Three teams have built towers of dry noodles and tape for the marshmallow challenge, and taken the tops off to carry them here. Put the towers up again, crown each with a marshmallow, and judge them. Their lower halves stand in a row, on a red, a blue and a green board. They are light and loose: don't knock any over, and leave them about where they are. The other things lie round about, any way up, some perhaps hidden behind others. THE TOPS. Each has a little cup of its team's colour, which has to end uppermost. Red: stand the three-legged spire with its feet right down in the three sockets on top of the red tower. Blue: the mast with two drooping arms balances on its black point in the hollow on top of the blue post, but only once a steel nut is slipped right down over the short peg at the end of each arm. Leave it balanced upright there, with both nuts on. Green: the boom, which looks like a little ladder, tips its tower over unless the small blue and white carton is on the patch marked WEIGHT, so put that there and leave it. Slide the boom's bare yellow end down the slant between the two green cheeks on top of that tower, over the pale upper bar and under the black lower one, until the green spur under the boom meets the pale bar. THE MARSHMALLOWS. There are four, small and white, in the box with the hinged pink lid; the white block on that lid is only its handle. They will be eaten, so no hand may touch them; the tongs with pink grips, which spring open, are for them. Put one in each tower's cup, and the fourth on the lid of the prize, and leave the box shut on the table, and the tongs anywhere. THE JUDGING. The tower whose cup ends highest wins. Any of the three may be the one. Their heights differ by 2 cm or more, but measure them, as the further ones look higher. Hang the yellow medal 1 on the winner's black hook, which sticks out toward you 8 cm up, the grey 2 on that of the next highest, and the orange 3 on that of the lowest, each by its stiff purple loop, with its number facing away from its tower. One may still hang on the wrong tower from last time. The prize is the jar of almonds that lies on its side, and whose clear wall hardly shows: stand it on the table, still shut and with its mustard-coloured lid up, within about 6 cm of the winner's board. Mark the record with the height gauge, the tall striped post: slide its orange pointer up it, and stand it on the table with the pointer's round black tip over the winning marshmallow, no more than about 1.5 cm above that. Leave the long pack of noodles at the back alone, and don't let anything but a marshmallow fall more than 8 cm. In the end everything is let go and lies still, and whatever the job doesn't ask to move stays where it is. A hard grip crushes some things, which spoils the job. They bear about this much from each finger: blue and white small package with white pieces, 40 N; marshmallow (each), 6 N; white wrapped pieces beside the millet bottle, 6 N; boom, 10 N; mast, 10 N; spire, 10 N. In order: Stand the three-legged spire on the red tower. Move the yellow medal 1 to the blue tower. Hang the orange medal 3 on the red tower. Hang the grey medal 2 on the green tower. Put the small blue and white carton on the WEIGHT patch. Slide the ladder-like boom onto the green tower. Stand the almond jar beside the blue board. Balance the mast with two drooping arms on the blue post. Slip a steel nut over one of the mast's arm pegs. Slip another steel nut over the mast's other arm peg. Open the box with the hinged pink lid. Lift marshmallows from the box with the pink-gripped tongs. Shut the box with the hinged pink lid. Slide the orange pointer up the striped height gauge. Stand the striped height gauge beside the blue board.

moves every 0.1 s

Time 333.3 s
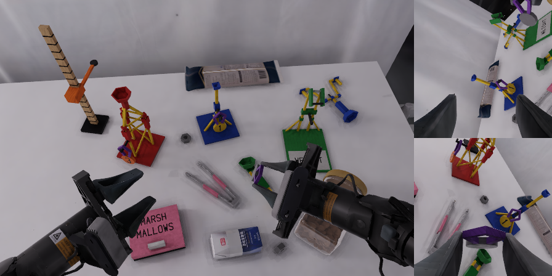C555 R519635320437545563543453577034 L468622310566516574527586457048

R541522543478535505500 L434511536491462496500
R541523543480535506500 L431513528489462495500
R542524543482536506500 L430515522489462495500
R543525543484536507500 L429515514488463493500
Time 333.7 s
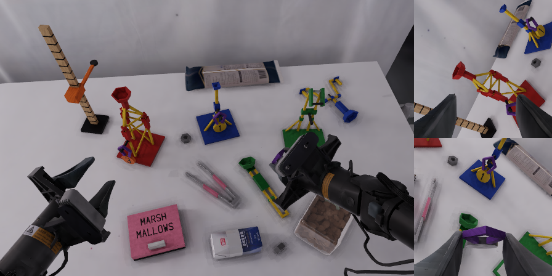C555 R529642332456557570568471567034 L449625318536521591546581463048

R544526542485537508500 L429516508487463492500
R546526541487538509500 L432513500486464489500
R547526540489539510500 L435510495485465488500
R546525537491538509500 L445503490484468484500
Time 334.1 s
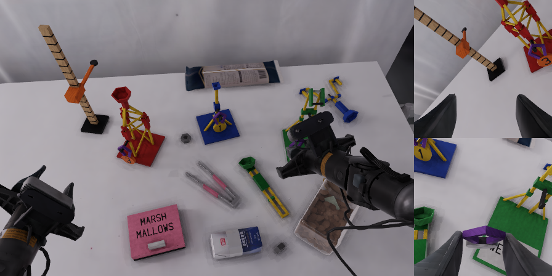C555 R544652346482567572594490534034 L424630317497536593569568476048

R545524534494536509500 L454500485483471482500
R539520531497529506500 L471502480482477476500
R533516529498524504500 L485505476481482472500
R521509527500514501500 L504506477484491469500
